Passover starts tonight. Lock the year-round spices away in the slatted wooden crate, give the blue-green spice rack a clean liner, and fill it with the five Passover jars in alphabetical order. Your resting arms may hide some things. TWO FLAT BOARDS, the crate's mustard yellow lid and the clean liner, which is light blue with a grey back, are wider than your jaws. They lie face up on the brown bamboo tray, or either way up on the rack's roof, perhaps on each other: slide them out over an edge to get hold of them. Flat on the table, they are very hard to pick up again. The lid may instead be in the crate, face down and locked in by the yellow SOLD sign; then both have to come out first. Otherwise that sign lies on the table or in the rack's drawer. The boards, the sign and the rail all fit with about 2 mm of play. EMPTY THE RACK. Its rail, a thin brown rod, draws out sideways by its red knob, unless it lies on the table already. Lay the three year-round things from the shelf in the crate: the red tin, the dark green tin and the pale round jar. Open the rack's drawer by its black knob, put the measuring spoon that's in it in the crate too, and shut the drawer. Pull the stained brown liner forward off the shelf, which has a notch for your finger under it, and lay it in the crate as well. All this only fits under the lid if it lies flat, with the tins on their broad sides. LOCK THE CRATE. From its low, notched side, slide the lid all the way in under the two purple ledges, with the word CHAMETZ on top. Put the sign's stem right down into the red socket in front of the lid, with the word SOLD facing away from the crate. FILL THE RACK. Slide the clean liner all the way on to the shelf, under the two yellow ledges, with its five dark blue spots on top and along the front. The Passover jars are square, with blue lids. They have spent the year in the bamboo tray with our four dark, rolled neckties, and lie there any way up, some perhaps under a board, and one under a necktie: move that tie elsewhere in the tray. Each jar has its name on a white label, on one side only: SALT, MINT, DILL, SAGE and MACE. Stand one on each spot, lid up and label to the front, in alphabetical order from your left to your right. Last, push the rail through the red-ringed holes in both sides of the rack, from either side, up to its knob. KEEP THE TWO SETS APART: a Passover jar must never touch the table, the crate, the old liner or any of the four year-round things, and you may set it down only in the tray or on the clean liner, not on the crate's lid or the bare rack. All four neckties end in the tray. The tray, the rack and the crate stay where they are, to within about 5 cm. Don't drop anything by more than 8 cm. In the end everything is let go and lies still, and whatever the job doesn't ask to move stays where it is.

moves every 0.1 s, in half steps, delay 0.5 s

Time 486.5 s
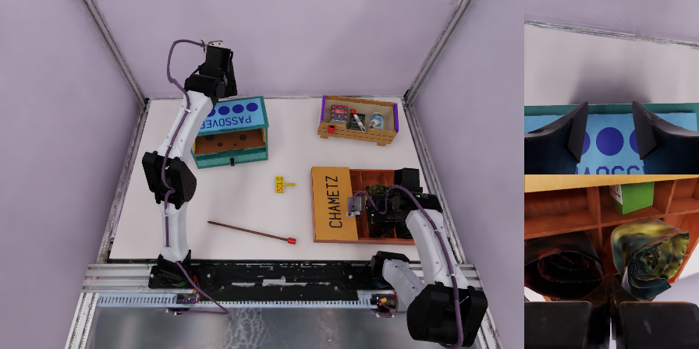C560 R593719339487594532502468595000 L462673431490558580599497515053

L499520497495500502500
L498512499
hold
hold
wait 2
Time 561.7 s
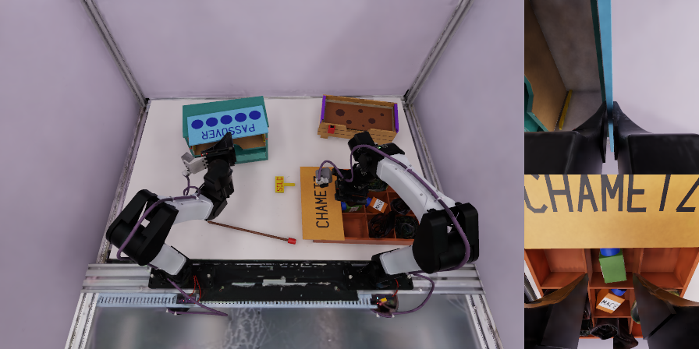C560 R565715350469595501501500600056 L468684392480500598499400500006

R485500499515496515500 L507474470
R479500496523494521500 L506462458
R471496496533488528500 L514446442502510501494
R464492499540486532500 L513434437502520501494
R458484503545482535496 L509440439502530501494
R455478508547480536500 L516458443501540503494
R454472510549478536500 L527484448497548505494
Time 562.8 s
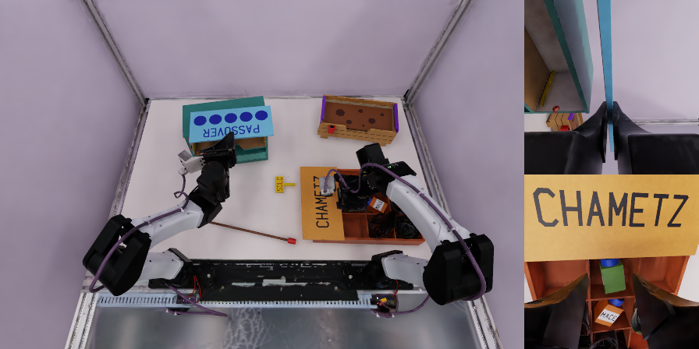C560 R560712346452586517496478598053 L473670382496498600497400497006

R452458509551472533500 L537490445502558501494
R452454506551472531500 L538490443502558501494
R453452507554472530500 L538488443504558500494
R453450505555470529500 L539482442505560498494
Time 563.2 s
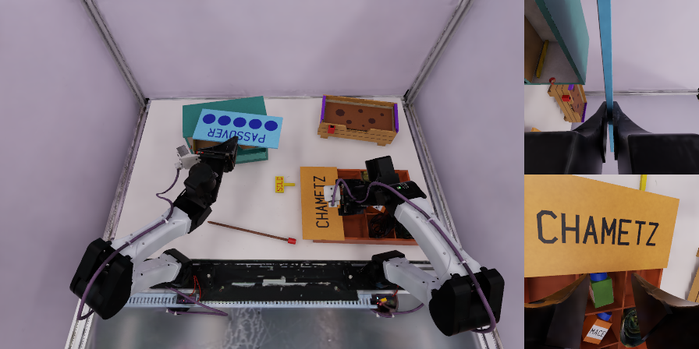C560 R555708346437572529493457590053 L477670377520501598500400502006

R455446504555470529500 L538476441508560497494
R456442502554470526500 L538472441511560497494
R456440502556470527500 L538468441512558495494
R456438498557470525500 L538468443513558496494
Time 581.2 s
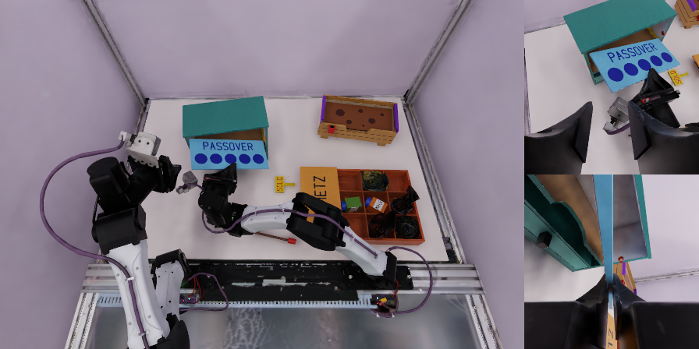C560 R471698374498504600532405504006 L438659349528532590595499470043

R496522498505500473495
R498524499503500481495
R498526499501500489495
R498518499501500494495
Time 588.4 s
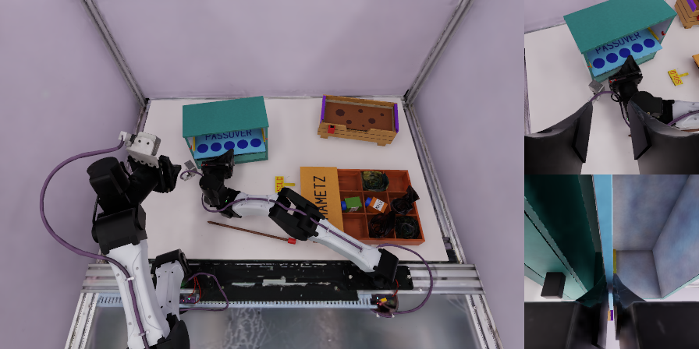C560 R467713397504501600499400501006 L438659349528532590595499470043

R499498529
R500498527
R501498525500494500540
R501498523500494500540
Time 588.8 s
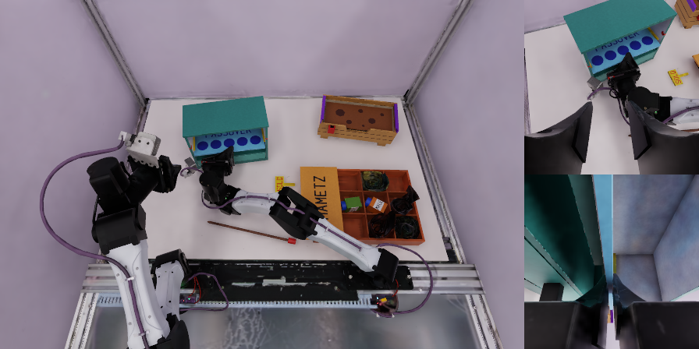C560 R467713400504501600499400501006 L438659349528532590595499470043

R502496522500496500535
R506480514503500504505
R506484514
R506484514
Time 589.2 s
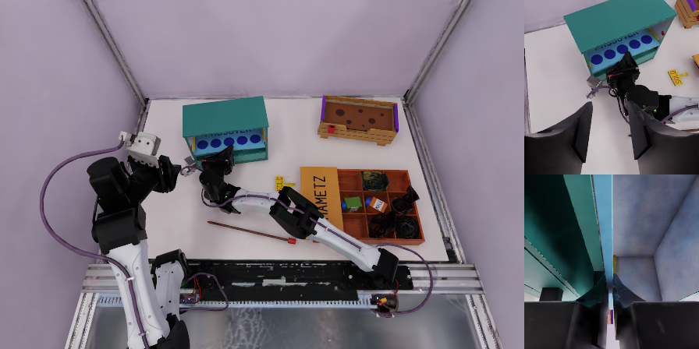C560 R467713401503501600499400501010 L438659349528532590595499470043

R506484514
R506486514
R507484513
R507484513
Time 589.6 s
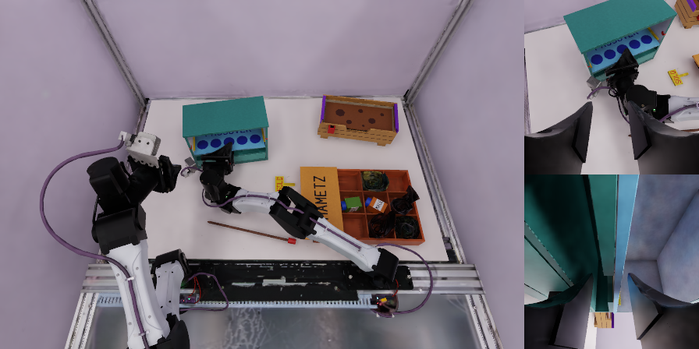C560 R466715402501502600499400502044 L438659349528532590595499470043

R509486514
R509486514
R507486513
R507486513
R509486514
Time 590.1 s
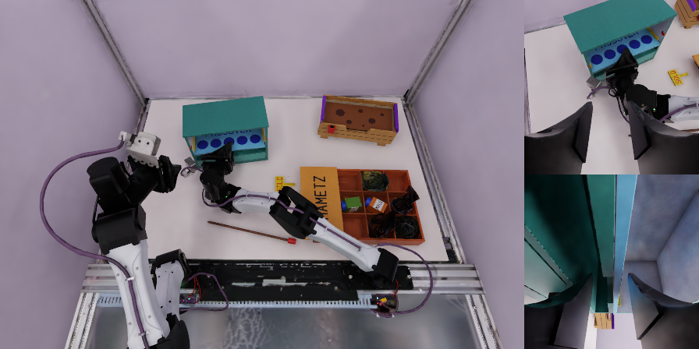C560 R466715402501502600499400502044 L438659349528532590595499470043

R511482488
R512480463
R514474451499500511500
R515468440498500517500
R512458450494500533500
R508450459494500546500
R503442468493500557500
R500436473492500563500
R499430475493500566500
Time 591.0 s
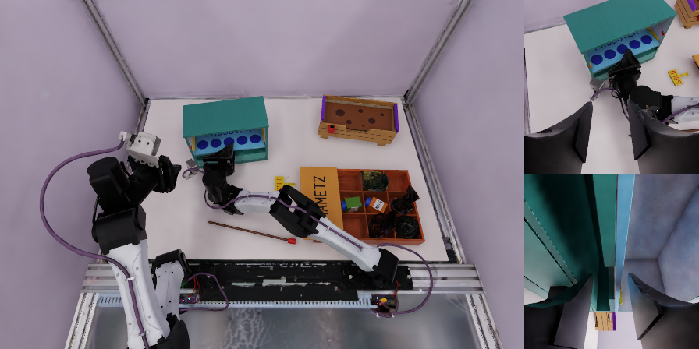C560 R468715400498503600501400503045 L438659349528532590595499470043

R498416478493500571500
R499416479495502571500
R498412481494504573500
R495404479494504576500
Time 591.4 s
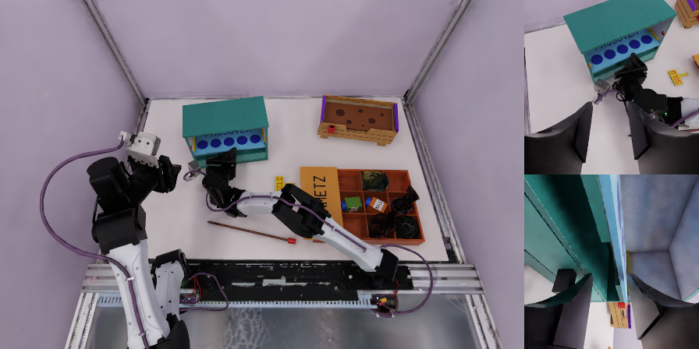C560 R469717396496509600516402509046 L438659349528532590595499470043

R492404480494504576500
R494406481494506576500
R495410484493508575500
R497414485493510575500
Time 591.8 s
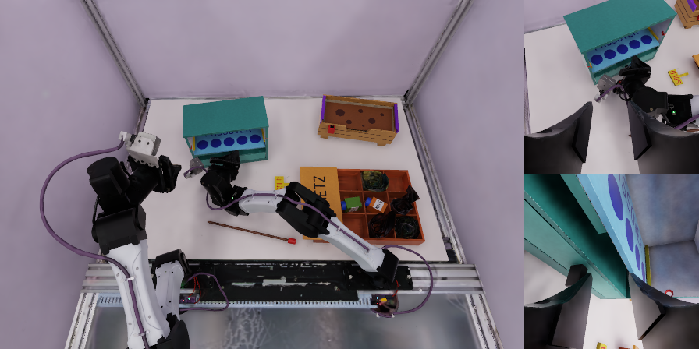C560 R470719394494516598539409517046 L438659349528532590595499470043

R497416487493512575500
R500418491492514572500
R503420495492516572500
R504422497492518572500
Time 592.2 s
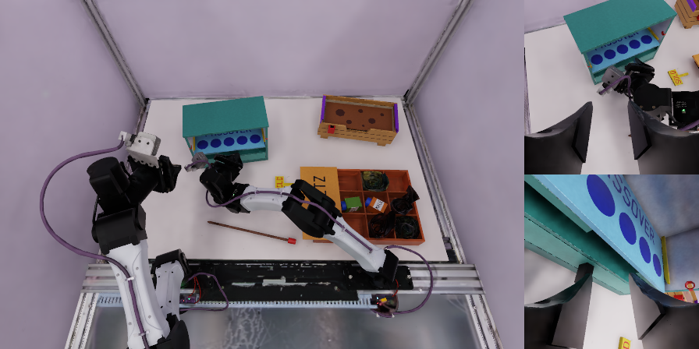C560 R469718392490523597561425524046 L438659349528532590595499470043

R502422496492518572500
R499422497494518569500
R497420496496518565500
R496416498499516558500
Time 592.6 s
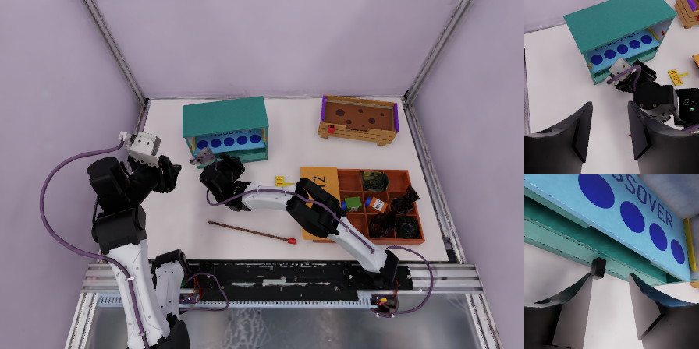C560 R468721390488531594579445528046 L438659349528532590595499470043

R497414501501516555500
R496412503500516552500
R495410504500518552500
R495404506505514543500
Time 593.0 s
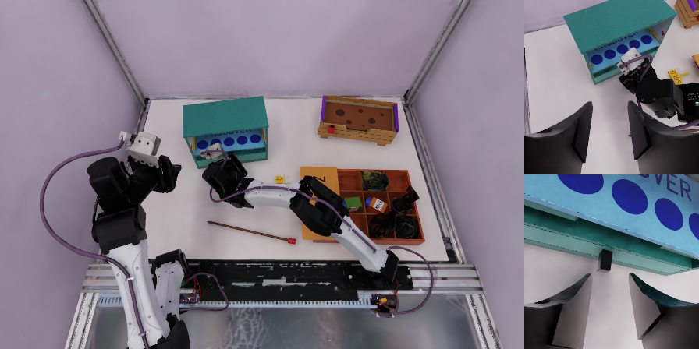C560 R469725389488538592591468525046 L438659349528532590595499470043

R494400508509510534500
R494394508514508525500
R494392511516506522500
R496390512518506518500
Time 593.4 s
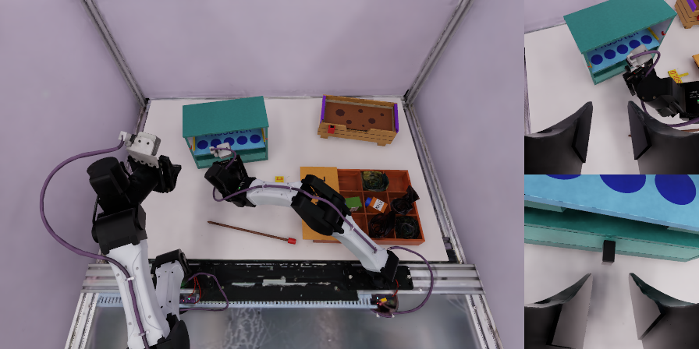C560 R469728387487543589597486521046 L438659349528532590595499470043

R494390511518504518500
R496394512518504518500
R497410510517504515500
R497436510512504511500
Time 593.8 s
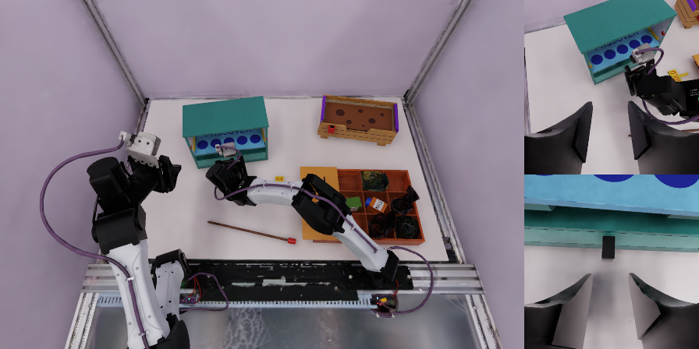C560 R469729387487545588598493518046 L438659349528532590595499470043

R499468506509504505500
hold
R500510500
R498512499
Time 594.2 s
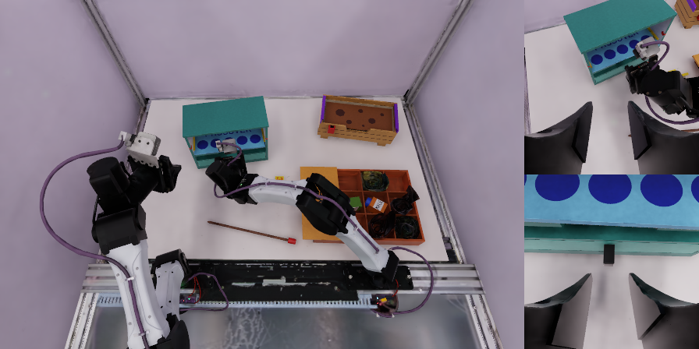C560 R469719387485541590598498517046 L438659349528532590595499470043

R496512498
R497512496
R497512496
R496512498
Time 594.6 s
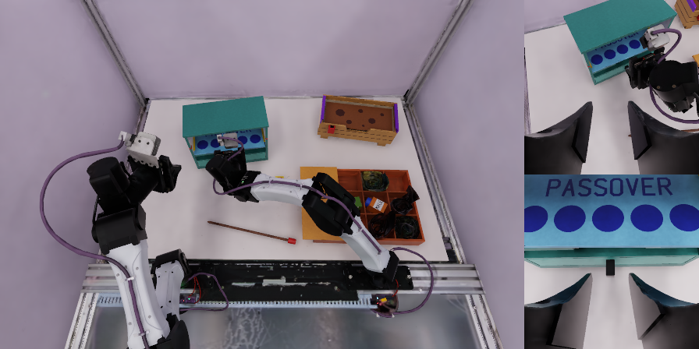C560 R469714389486536592599501515046 L438659349528532590595499470043

R496512498
R496512498
R498512499
R498510499
R498510499
R498510499
R498508499
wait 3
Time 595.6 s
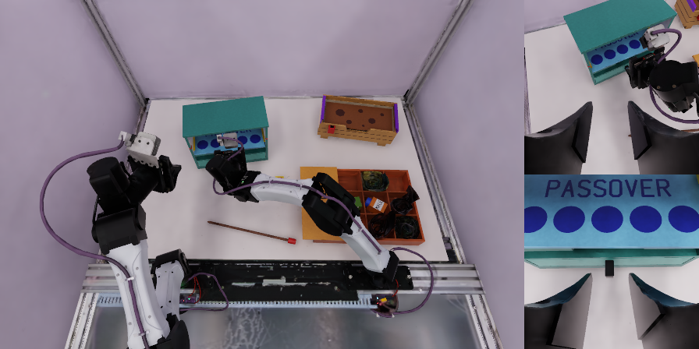C560 R469714389486536592599500515046 L438659349528532590595499470043

hold
R498496512
R496496525
R492496532
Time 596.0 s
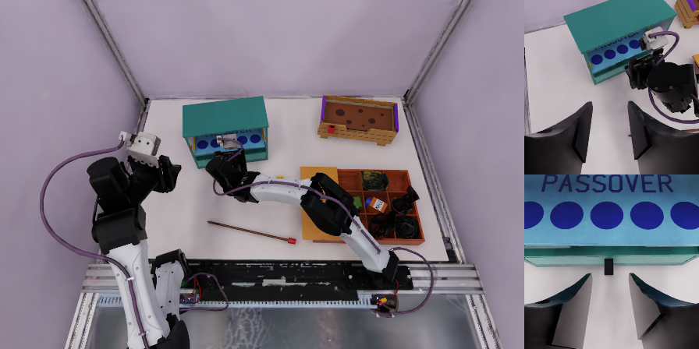C560 R469715389486537592599499515046 L438659349528532590595499470043

R496498538
R503502538
R506504532
R505504525
R502504522
R501504523497498496500
R503506524
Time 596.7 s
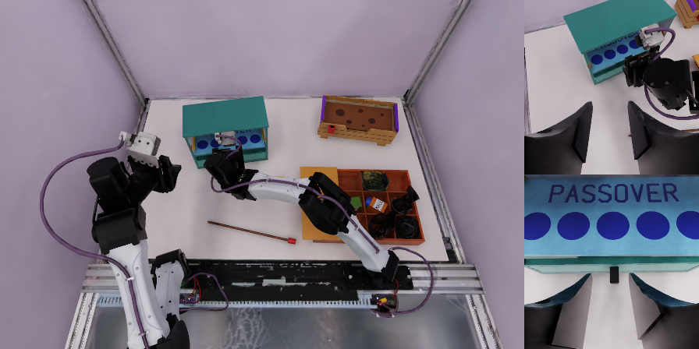C560 R467714393486535592599501515046 L438659349528532590595499470043

R508506520496498495500
R509506514496498495500
R509504509
R507502508
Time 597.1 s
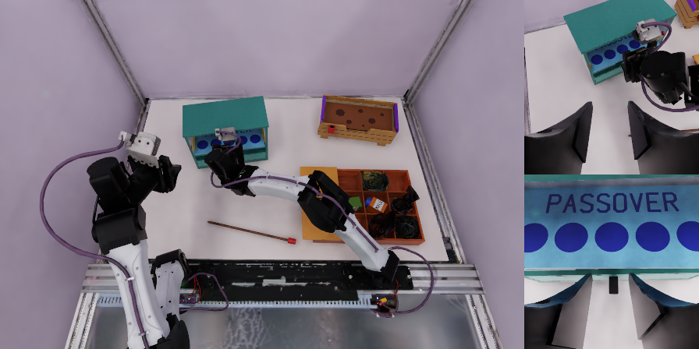C560 R466714395486535593599501515046 L438659349528532590595499470043

R507502508
R507502508
R507500508
R503498506
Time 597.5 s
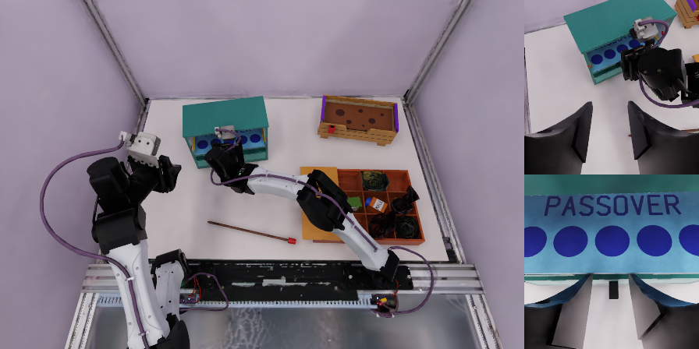C560 R466715397486536592599501515046 L438659349528532590595499470043

R503498504
R499498502
hold
hold
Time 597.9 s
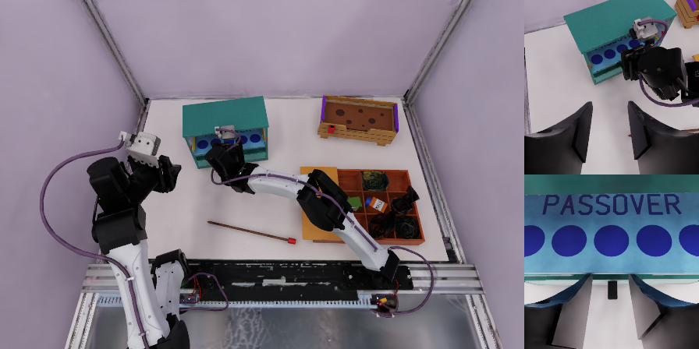C560 R467715397485537592599500516046 L438659349528532590595499470043

R502494488503500499500
R505490473505498498500
R511484452508494497500
R518474430511492497500
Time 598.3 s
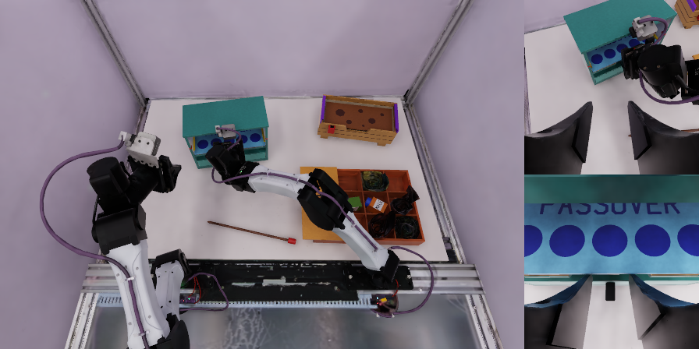C560 R467715398485537592599499516046 L438659349528532590595499470043

R528440433523484494500 L521518502506512510500
R525398443538476497500 L543534504511526517500
R535386458547472495506 L563550505516536526500
R536388469552468495506 L564556506518538530500
R536396474552466495500 L559548508524536533500
R534400473551462493500 L554546512528534533500
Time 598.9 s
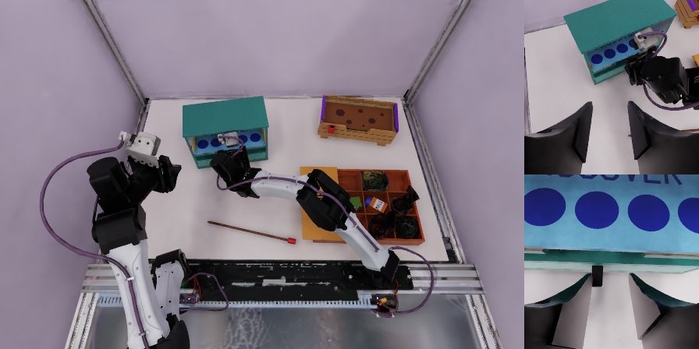C560 R472723391485540590597491520046 L438659350529531591595500470043

R534398470551462493500 L553546514530532534500
R535394471553460494500 L553546514531534532500
R538392470553460494500 L555542515534534531500
R537396467553458494500 L555542515536534530500
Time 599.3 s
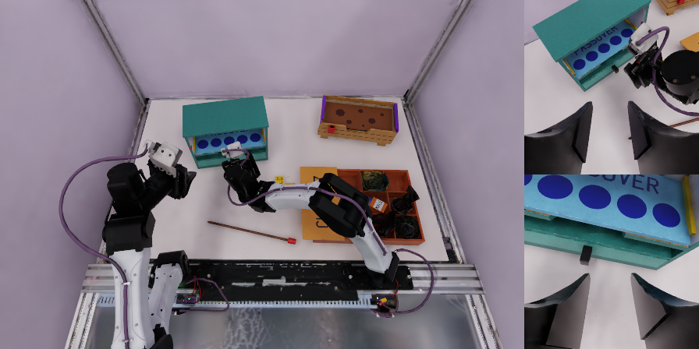C560 R479715385474527593592477532052 L450667349546530584585512449043

R539398464551458493500 L558542514538534526500
R538402461551458493500 L561540513541536526500
R538404457552456491500 L561540513542534524500
R537406454552456491500 L564538515542536524500
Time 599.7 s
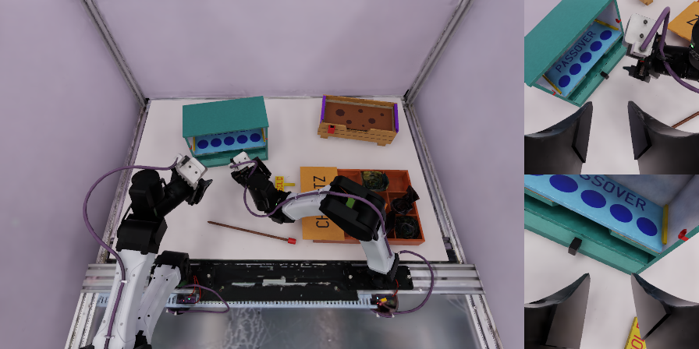C560 R486710381459514590581461543052 L460676349558529576571529435043

R538412452553456489500 L567542514543536522500
R537414450551454488500 L567540514544536520500
R537418445552454486500 L569538511545540517500
R538420443550452485500 L572534508546542515500
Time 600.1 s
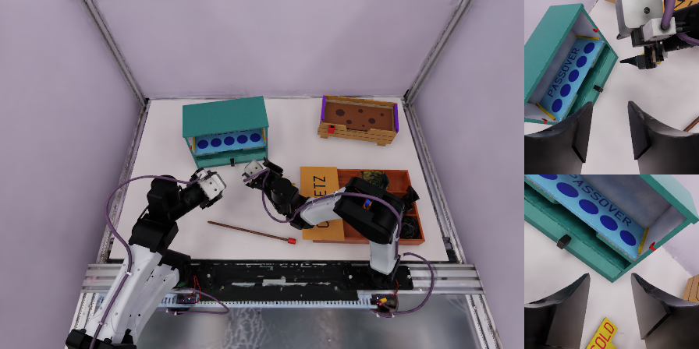C560 R494703377445503583569445548052 L469684350569525567552546429043

R538424441550452485500 L576528506550544512500
R537430438549452483500 L579528500551546511500
R537438433549452483500 L580524498553546507500
R536448431549450480500 L578518498556546504500
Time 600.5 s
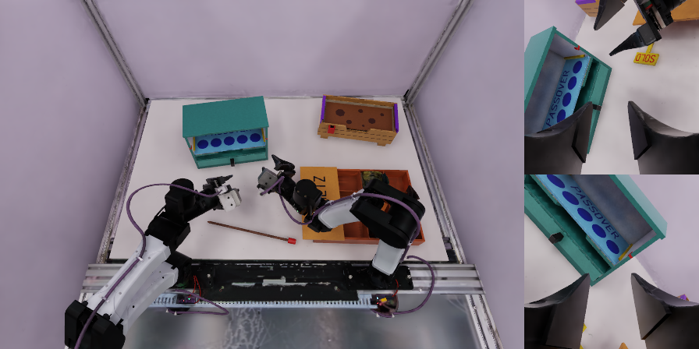C560 R502696374431495572554430547052 L479694352578525558533562428043

R534458430546450476500 L579514496558546501500
R534466430542450475500 L580514494559546499500
R533476427540450471500 L579512491558548496500
R534486425536450469500 L579508491559548495500
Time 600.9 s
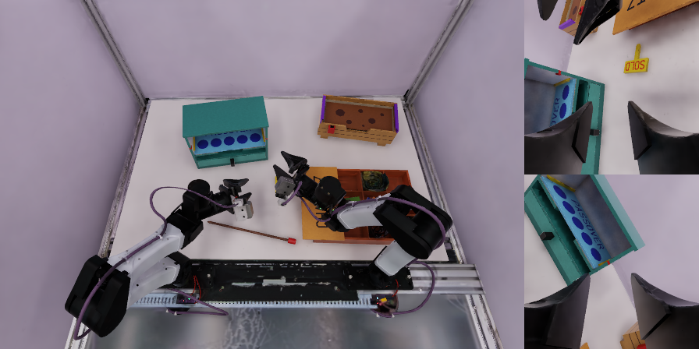C560 R510687370418488557539417540052 L489705353586526545513574433043

R534498425533450467500 L581500495561548491500
R533504427531450466500 L586492499563548487500
R530504430527452469500 L582494498560546488500
R524500436525456473500 L571496494553540489500
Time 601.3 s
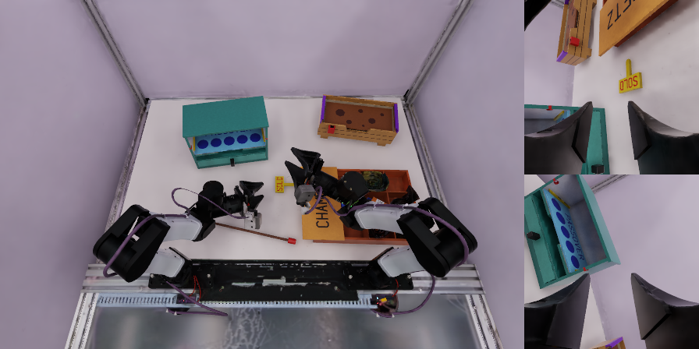C560 R517677365409485538526406524052 L500715354592524531496585447043

R518498444521460477500 L559496490546536490500
R508506454511470483500 L540492487531526491500
R501516464501478489500 L532498485526522493500
R495522470492484494500 L528500485521520495500
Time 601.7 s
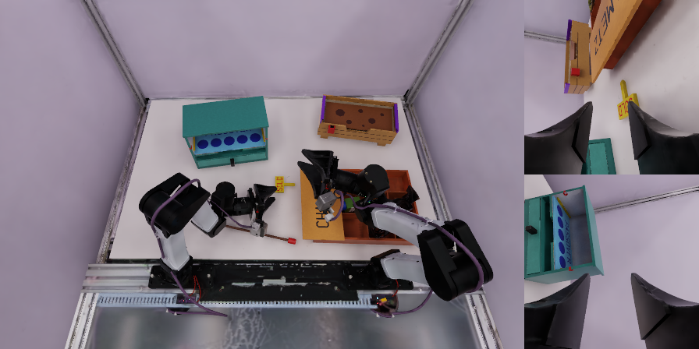C560 R525673359402492520509401508052 L510721355597518516488594468043

R496518478491490495500 L529506488517520498500
R498514483492494498500 L528510490514518498500
R498510486494496499500 L524510488512516499500
R499506488496496500500 L523514487510516498500
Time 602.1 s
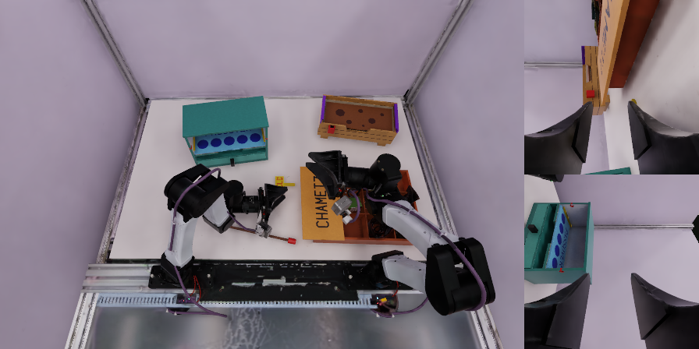C560 R528670355400499507501400496052 L517722355599513507488598486043

R498508490494496499500 L523516487509516500500
R498510495494498499500 L522512489509514500500
R499510497 L517508489506512501500
R499506497 L512506486502510501500
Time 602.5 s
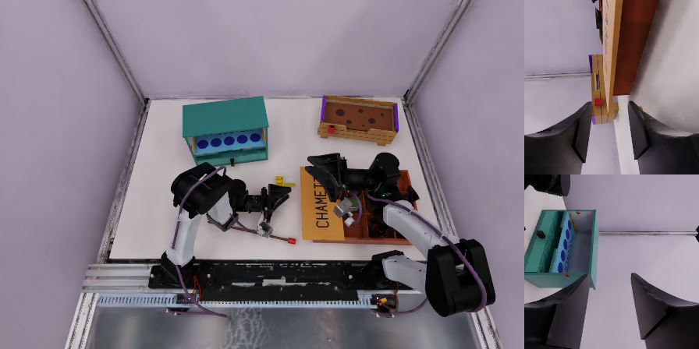C560 R528672353400500504500400497052 L520723356599511501489599495043

R500506500 L507508486499508502500
R500506500 L506510488496506503500
R500506500 L506510488496506503500
R500506500 L506510488496506503500
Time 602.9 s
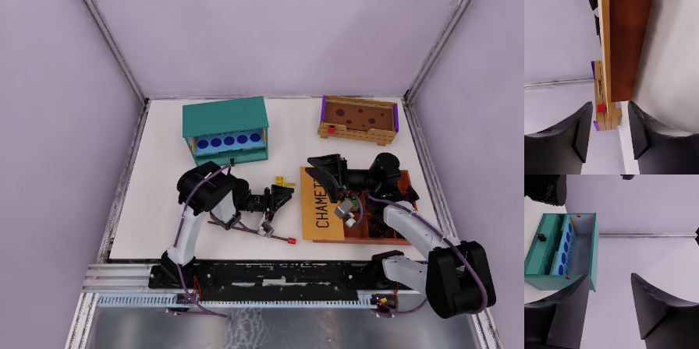C560 R528672353400501502499400498052 L522724356599510498490599500043

L506510489496506503500
L504510493
L501508498
L500506500
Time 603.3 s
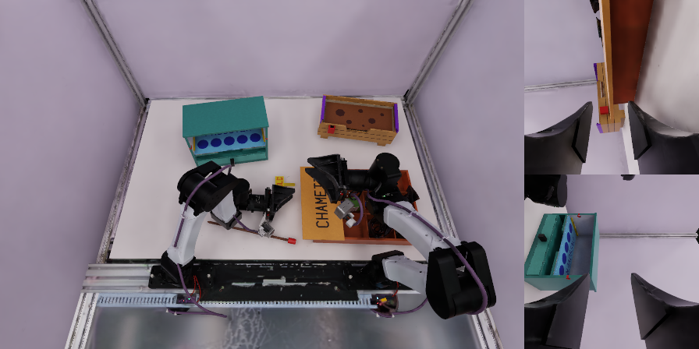C560 R528672352400501502499400499052 L523724355599510497490599501043

hold
hold
hold
hold
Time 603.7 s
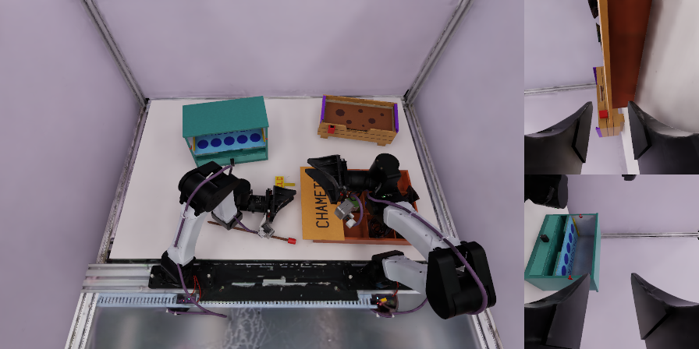C560 R528672352400501502499400500052 L523725354599511494490599501043

hold
L516500499
L533500497502500496500
L530502498
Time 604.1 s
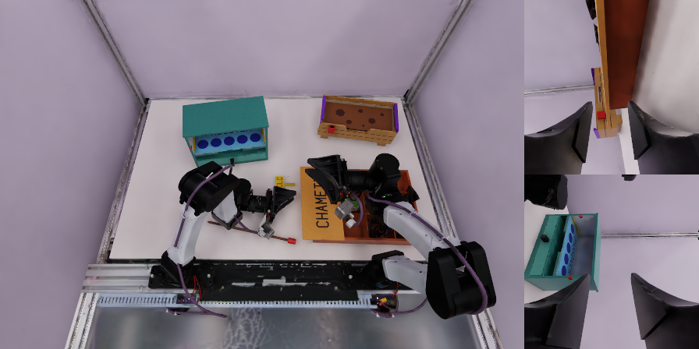C560 R528672352400501502499400500052 L524725354599511494489599500043

L531502500
L525496508497492496500
L528488512498490495500
L521490511498492495500
L517492511498492495500
L515490515500490496500
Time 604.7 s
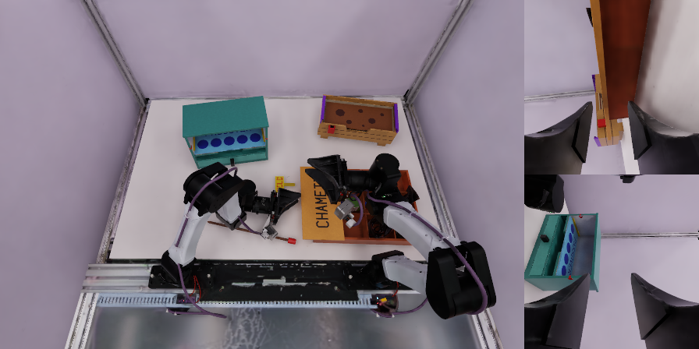C560 R528672352400501502499400500052 L528727351599511490489599501043

L518490514500492496500
L519488512500492496500
L517490511498492495500
L511494513497492496500
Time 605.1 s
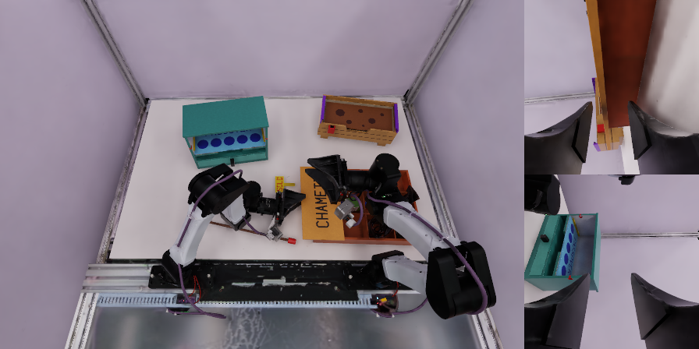C560 R528672352400501502499400499052 L532726351599510490490600500043

L508494511497492496500
L505490512499492497500
L503490511499492497500
L502490510499492497500
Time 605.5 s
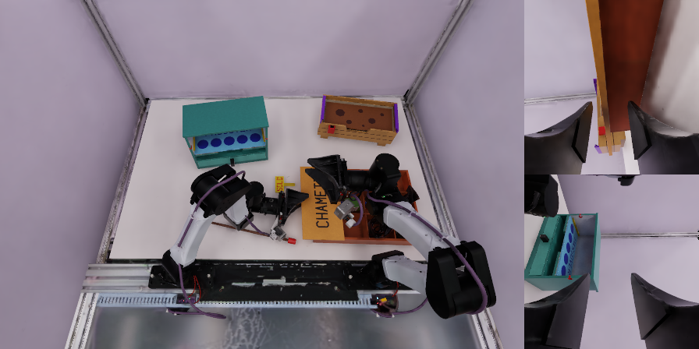C560 R528672352400501502499400499052 L535726352599509490491600501043

L501490512499492497500
L501490512499492497460
L501490512499494497460
L500490509500494496469
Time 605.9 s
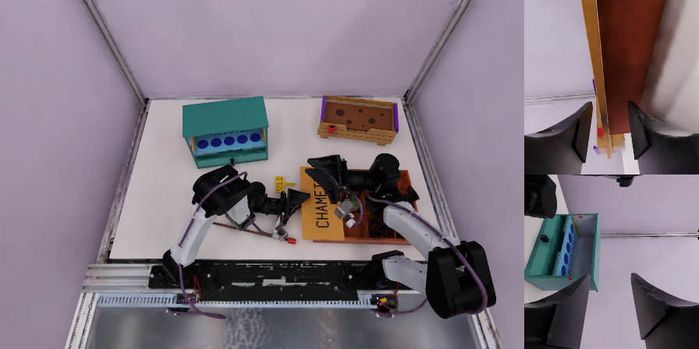C560 R528672352400501502499400499052 L536726352599509491491600501043

L498506504495496502493
L498508504495496502494
L498508504496496503494
L496508503
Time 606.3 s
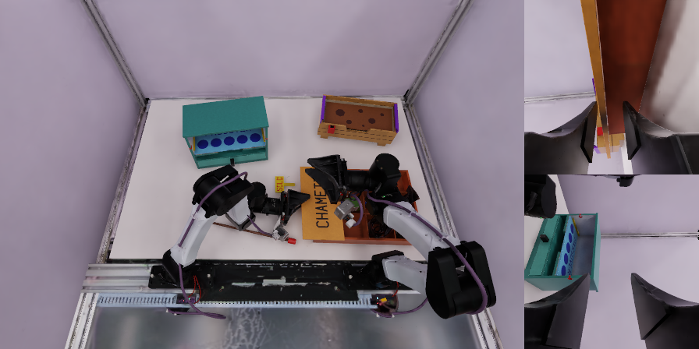C560 R528672352400501502499400499052 L536724352599506492494600503007

L496508503
L496508503
L496508503
L496508503
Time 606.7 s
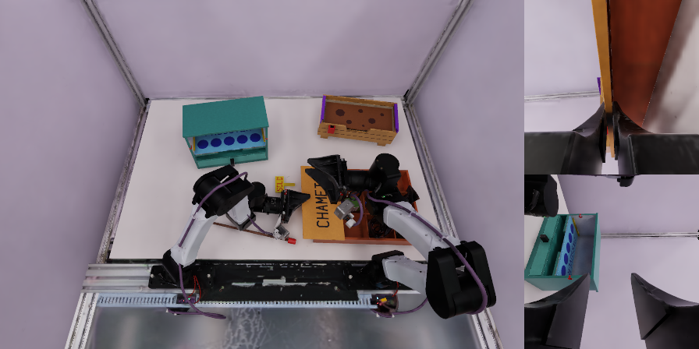C560 R528672352400501502499400499052 L536724352600506492494600501006

L496508503
L496508503
L496508503
L496508503
L496508503
L496508503
L496508503
L497506501
L497506501
L498506499
L498506499
L498506499
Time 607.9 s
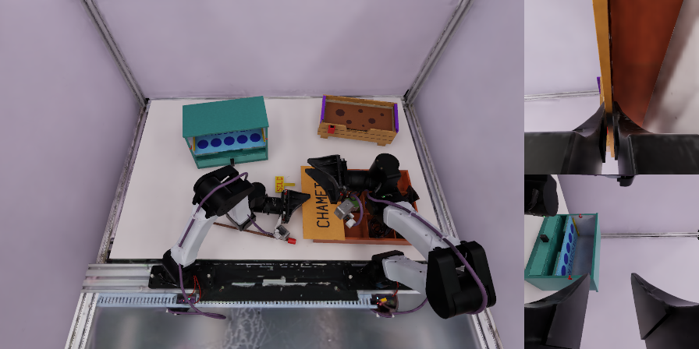C560 R528672352400501502499400499052 L536724352600506493494600501006

L498504499
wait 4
L493494501
L486486502
L475470501
L467454503
L442430499502500496494
L420410493501498494494
L400392484501494489494
L394376479505494482494
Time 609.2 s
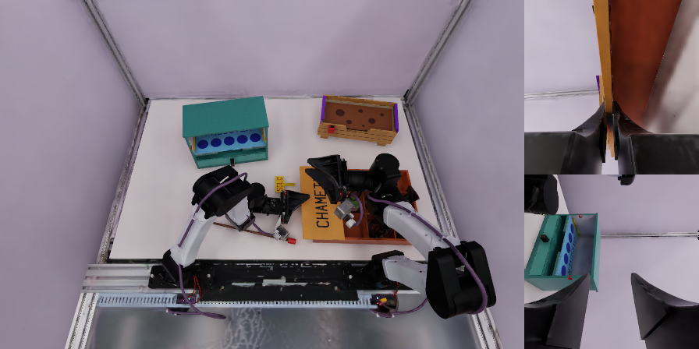C560 R528672352400501502499400499052 L535724352600508494492600500006

L396358475510496476494
L439370479518504473494
L443360475524508472494
L445356471525512474494
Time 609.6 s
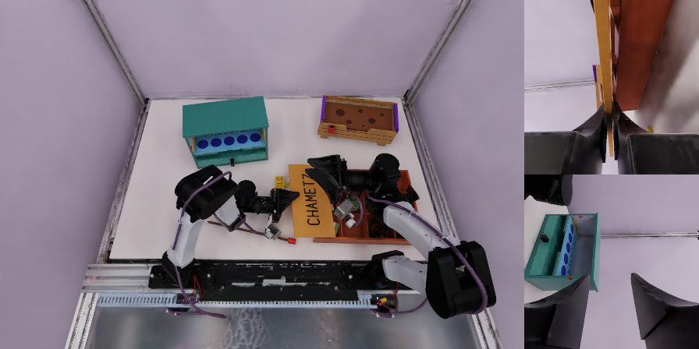C560 R528672352400501502499400499052 L522720352599514502486599495006

L426350464522510475494
L452362471525512477494
L476360467524518481494
L489370465515520488494
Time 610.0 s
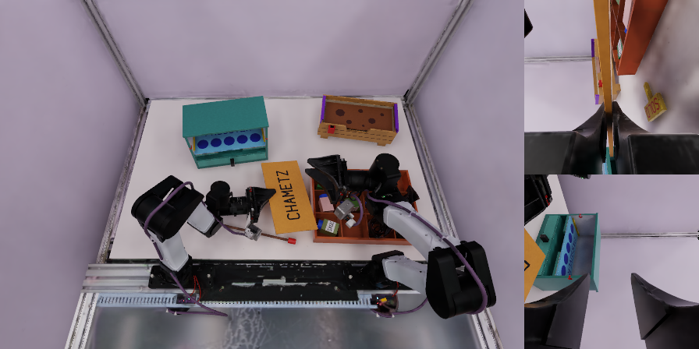C560 R528672352400501502499400499052 L506710352598513514489599489006

L496348469513520489494
L504350479521520486494
L514342482521520486494
L515392483514520489494
